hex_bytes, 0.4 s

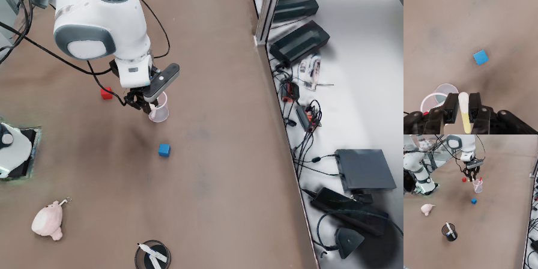R -157 662 434, 1 100 -3, -58 -2 -81, 14. Camera 863, 0 89 45, 100 0 0

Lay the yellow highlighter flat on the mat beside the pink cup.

706A2AB3980C3DB800FFF
